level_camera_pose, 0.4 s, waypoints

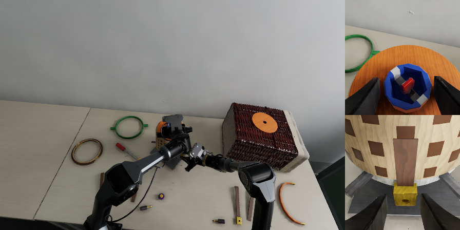R 94 895 495, -71 49 50, 58 2 82, 35. L 17 718 549, -19 57 80, 97 1 23, 59. Camera 962, 2 75 66, 100 -3 0
R524724374429549550558502582035 L504680387481557580597501523059

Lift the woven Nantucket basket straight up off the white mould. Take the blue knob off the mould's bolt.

R524724374430550551559500581034 L504680388483556581598501521058
